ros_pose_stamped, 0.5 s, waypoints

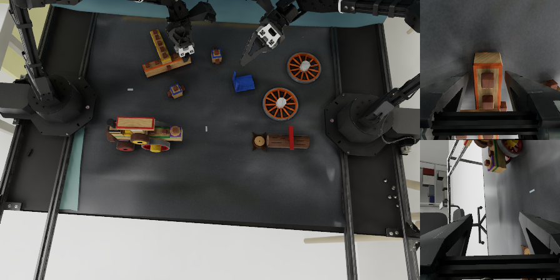R 87 -82 203, -63 66 -41, 52 -3 -85, 54. L 206 104 32, -23 -10 -97, -88 -41 25, 42. Camera -307 -14 811, 27 1 -96, 7 -100 1
right_pose: {position: {x: 0.0871, y: -0.0818, z: 0.2033}, orientation: {x: -0.709, y: -0.450, z: 0.108, w: 0.533}}
right_gripper: {position: 0.0540}
left_pose: {position: {x: 0.2063, y: 0.1041, z: 0.0325}, orientation: {x: 0.837, y: -0.533, z: -0.070, w: 0.104}}
left_gripper: {position: 0.0419}

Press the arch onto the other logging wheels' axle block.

right_pose: {position: {x: 0.0871, y: -0.0820, z: 0.2030}, orientation: {x: -0.709, y: -0.450, z: 0.108, w: 0.532}}
right_gripper: {position: 0.0544}
left_pose: {position: {x: 0.1994, y: 0.1058, z: 0.0139}, orientation: {x: 0.837, y: -0.532, z: -0.076, w: 0.102}}
left_gripper: {position: 0.0422}
